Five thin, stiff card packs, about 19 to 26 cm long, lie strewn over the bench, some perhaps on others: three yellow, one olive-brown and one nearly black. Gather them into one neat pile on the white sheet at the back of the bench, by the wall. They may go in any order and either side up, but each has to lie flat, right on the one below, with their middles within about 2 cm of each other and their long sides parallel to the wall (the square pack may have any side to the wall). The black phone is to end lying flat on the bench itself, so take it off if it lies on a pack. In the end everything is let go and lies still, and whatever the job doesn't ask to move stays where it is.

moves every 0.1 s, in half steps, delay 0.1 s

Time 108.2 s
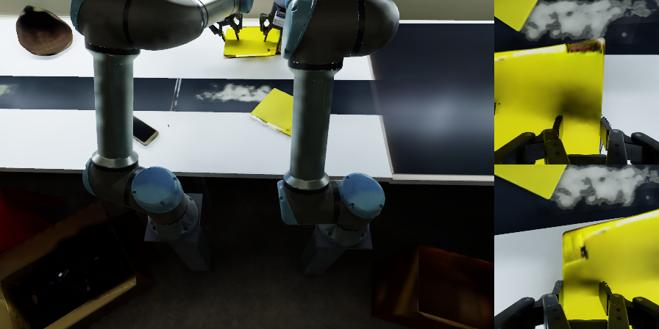C561 R520718507479598504404478520049 L483717512522598499402522502049

R496510520 L508506523
R496510522500504502500 L508508523
R498512524 L510508525500504498500
R498514526500504502500 L511512529
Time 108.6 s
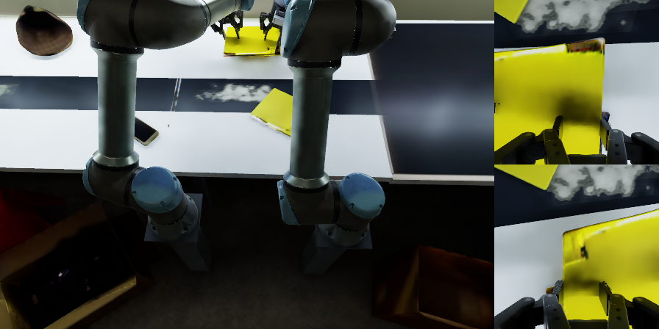C561 R520719511479598505405478523049 L483719517521598499402521504049

R498516524 L511512529500506498500
R496516524500504502500 L508512527
R498512522 L510508523
R498512522 L510510521500504498500
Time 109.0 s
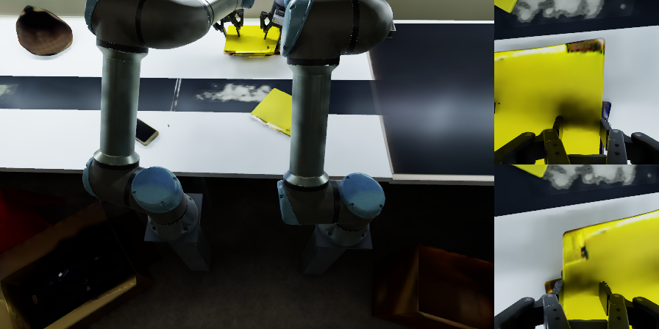C561 R521722516479598505406478525049 L484721522522598498403522506049

R498514522500502500500 L510512523
R496518524 L508514527
R498518524500504500500 L510514527500504498500
R496518524 L508514527
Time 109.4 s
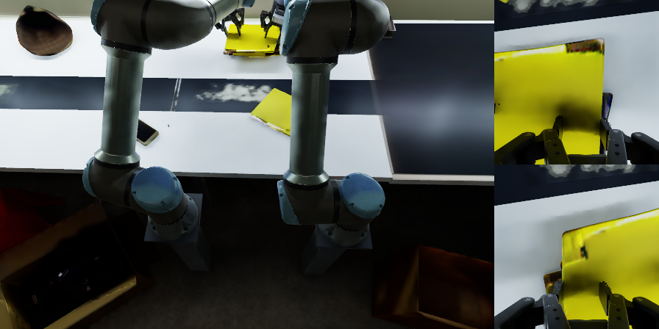C561 R521724519479598506406478526049 L484723526522598498403522508049

R496514520 L508512521
R496516522 L508512521
R498518522 L510516521
R498522526500502502500 L510518525
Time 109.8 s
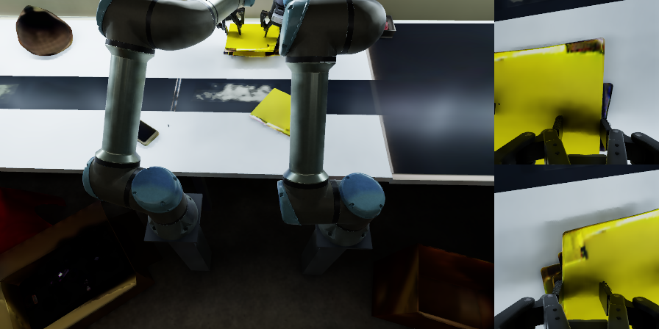C561 R521727523479598506406478527049 L485726531522598498403522509049

R498520522 L510516521500502500500
R496520520 L508516519
R496520520 L508518519
R498520518 L510518517
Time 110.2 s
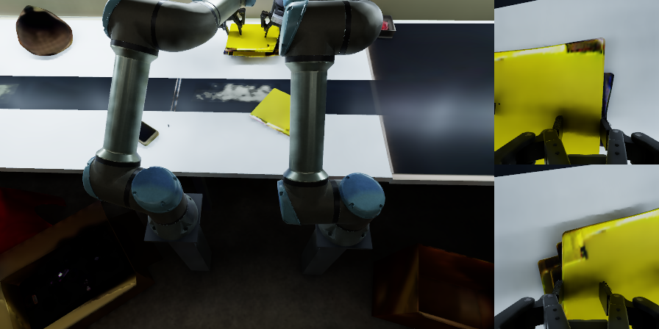C561 R522731528479598506406478528049 L485730535521598498403522510049

R497520516 L509518513
R497518510 L507514507
R495514508 L506512505
R494510505 L506506503
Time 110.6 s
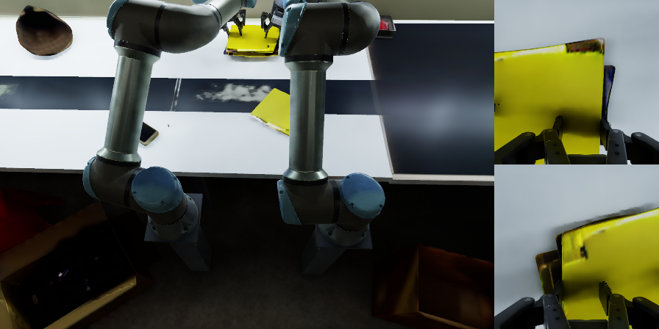C561 R522733530479598506406478528049 L485732537521598498403522510049

R496510504 L506506503
R496508502 L506504501
R496506502 L506502501
R500502500 L502500500
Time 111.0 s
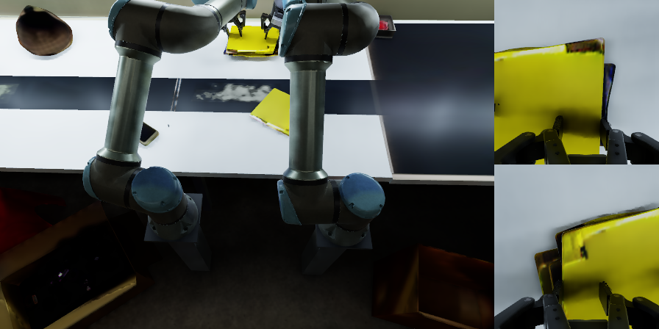C561 R522735530479598506406478528049 L485734538521598498403522510049

R504502498 L498500500
R508502497 L494498503
R510498499 L492498503
R512490501 L490490503
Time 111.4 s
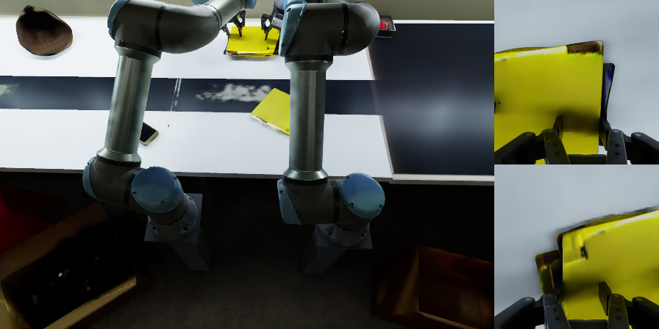C561 R523735530478597506406478527048 L485734538522598498403522510049

R512482499 L490484501
R514466499 L488466503
R514452499 L488448505
R514438501 L488434505
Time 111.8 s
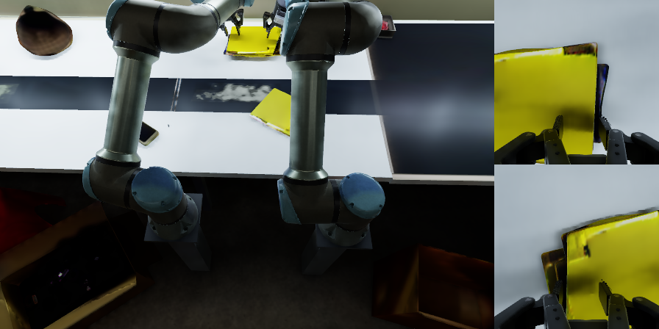C561 R525730529478597506406478527048 L483730538522598497403522510049

R514434501 L490430503
R510456501 L494452503
R506480501 L498476502
R502496502 L500494500
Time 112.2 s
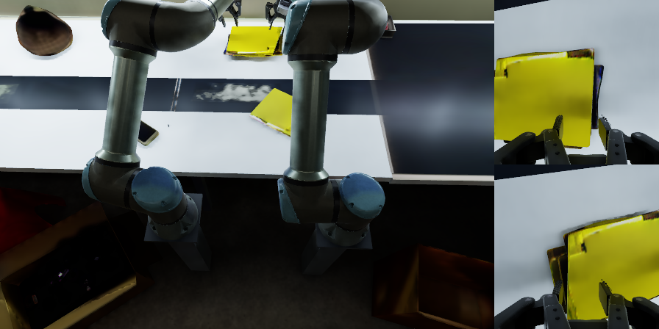C561 R526722529478597506406478527048 L481722539522598497403522510049

L500494500
L500494500
hold
hold
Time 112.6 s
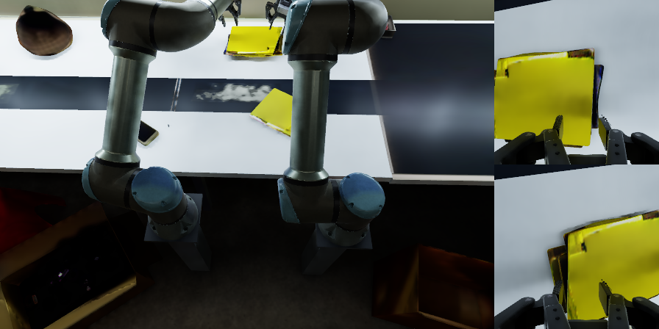C561 R526722529478597506407477527048 L481721539522598498403522510049

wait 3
R502500496
R511498487
R524498472500504500500
R536496455500506500500
R545496438500510500500
R551496421500510500500
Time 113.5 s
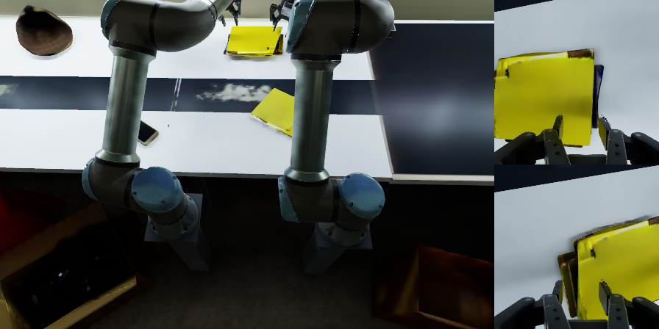C561 R532721522479597507407477530048 L481721539522598498403522510049

R556498407500512500500
R559500391500512500500
R558504377500514500500
R554508363500514500500
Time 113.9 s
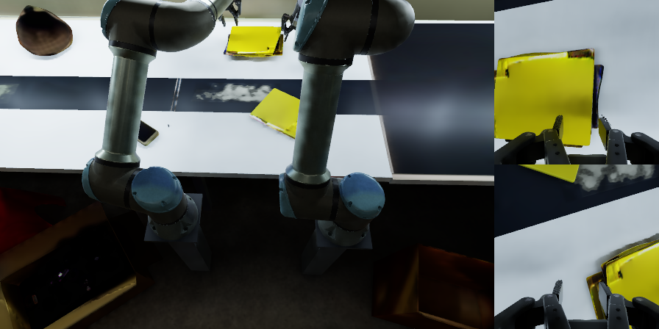C561 R543721503479597509410477537048 L481721539522598498403522510049

R549512351500514500500
R542518342500514500500
R534524338500514500500
R524528337500514500500
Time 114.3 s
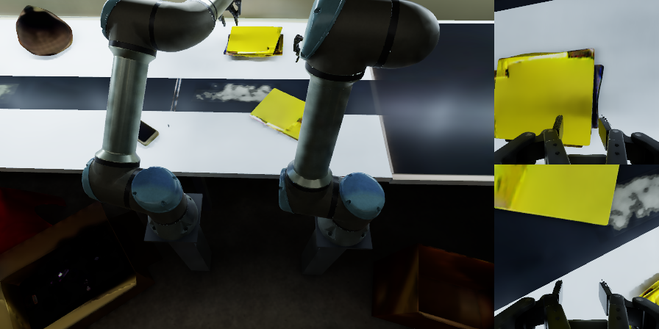C561 R550723478480597510413477545048 L481721539522598498403522510049

R516532340500514500500
R507534347500514500500
R502536357500512500500
R497536370500512500500
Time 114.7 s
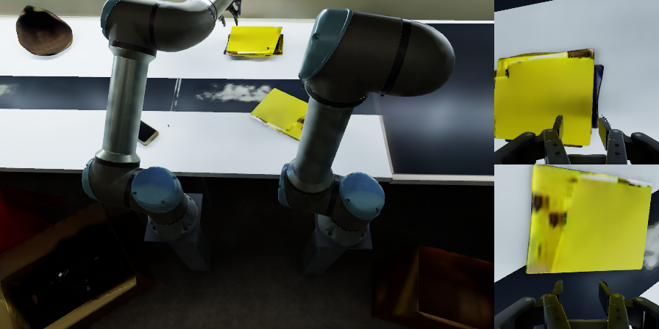C561 R553729449481597512418477552048 L481721539522598498403522510049

R494534386500510500500
R492528406498508500500
R492522430
R494514458500502500500
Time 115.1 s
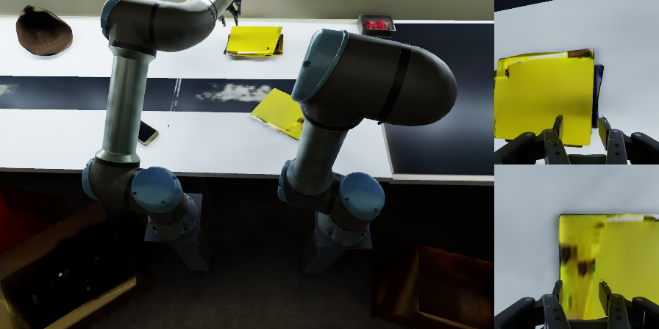C561 R552734429481597513421477557048 L481721539522598498403522510049

R498508482
R500502496
hold
hold
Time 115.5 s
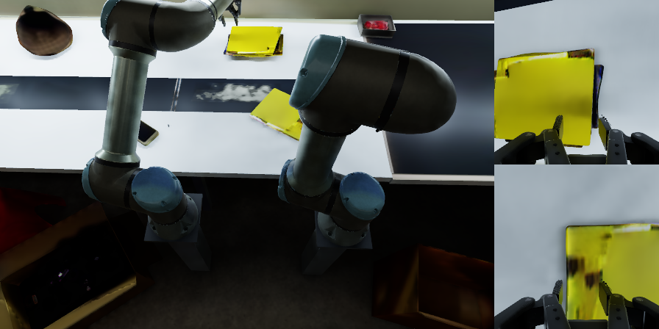C561 R551736425482597514421477557048 L481721538522598498403522510049

hold
L506502495500502500500
L522504478500506500500
L546508454500510500500
L570512426500516500500
L584516400500520500500
L592520376500524500500
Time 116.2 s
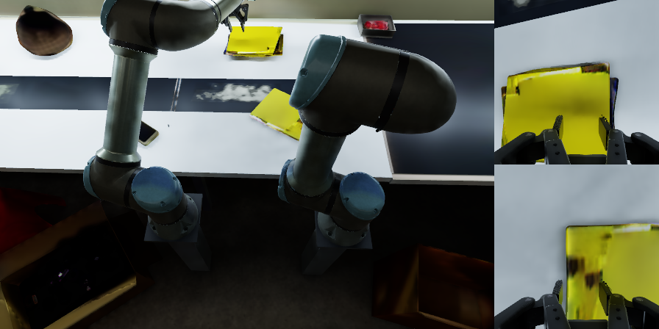C561 R551736425482597514421477557048 L490722529522598496404522517049

L592522354500526500500
L584526336500526498500
L571528325500528498500
L557530320500528500500
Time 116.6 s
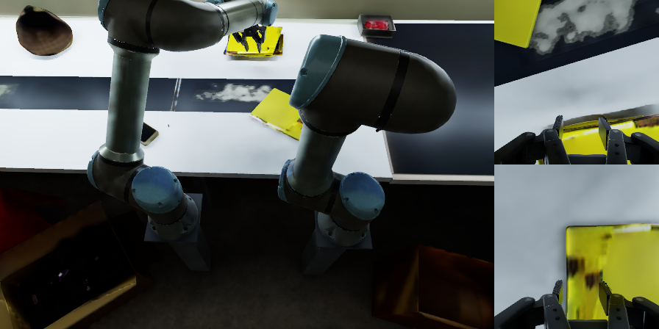C561 R551736425482597513421477557048 L506727501521597492408523532048

L541530322500528500500
L524528331500524500500
L511526346500522500500
L503522371500518500500
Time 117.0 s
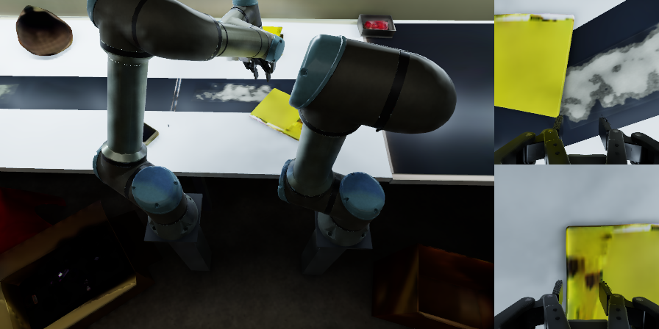C561 R551736425482597513421477557048 L513733466519597488415523548048

L500518404502514500500
L499512440502508500500
L500506474
L499502494
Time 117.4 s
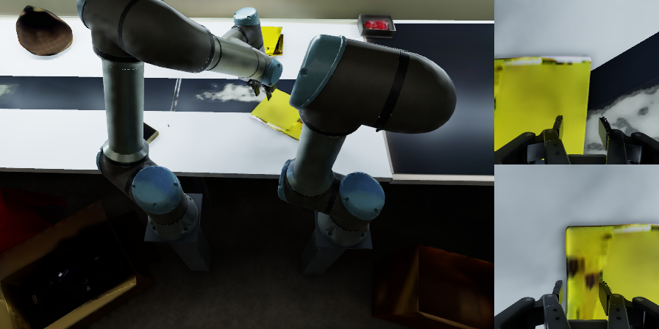C561 R551736425482597513421477557048 L512735453519597488419522554048

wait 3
R502502496500502500500 L508502497500502500500
R501504490500504500500 L512504495500504500500
R503502492 L512504495
R502504498 L506510497
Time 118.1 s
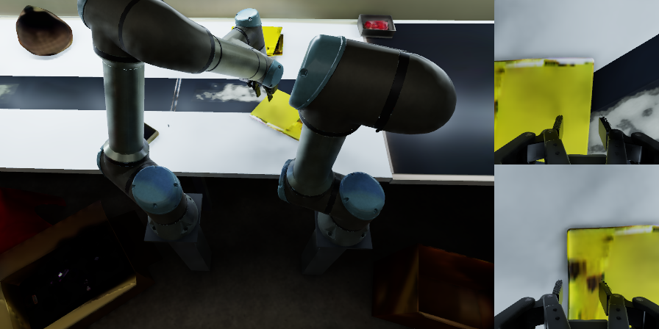C561 R551736424482597513422477558048 L513735452519597488419522555048

R502508502 L504512500
R500512502 L502516500
R500512502 L500516498
R500512502 L500516498
